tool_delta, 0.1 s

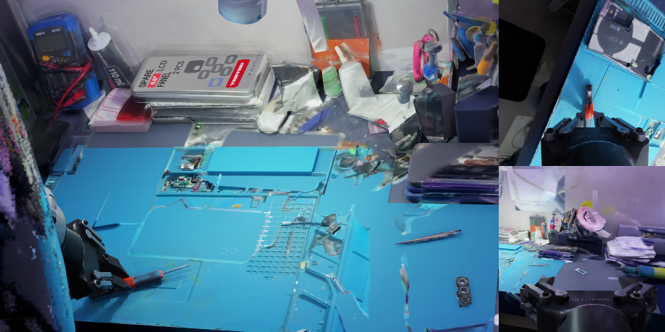R 153 738 516, 8 27 96, 100 -1 -8, 102. L -358 837 762, 19 91 38, -19 -35 92, 15. Camera 852, -16 66 73, 97 23 0

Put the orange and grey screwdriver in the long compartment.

L500500500500500500488
